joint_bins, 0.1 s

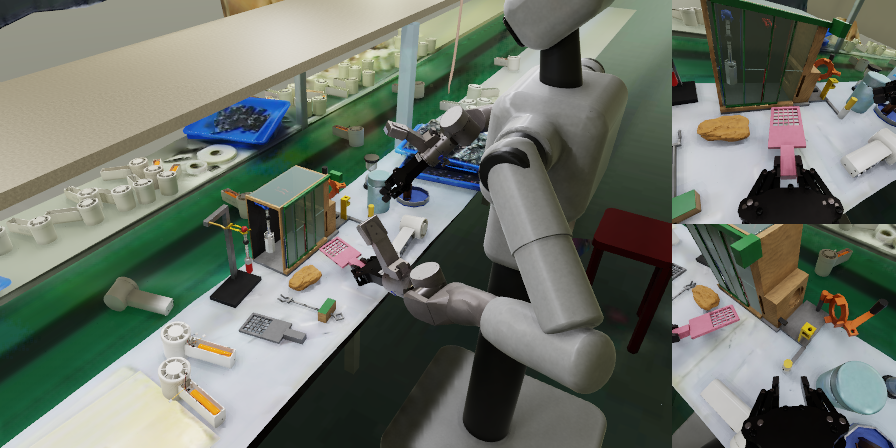R joints 31 56 -59 -129 73 44 -32, 380 -70 100, 53 45 -72, 64 -77 0, 29. L joints 50 37 7 -127 -32 3 2, 312 173 51, 83 -41 -38, -34 -91 24, 20. Camera -187 1022 825, 46 -69 -56, -84 -55 -1

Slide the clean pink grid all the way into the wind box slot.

128 128 128 128 128 128 128 110 127 125 123 130 102 134 117 0
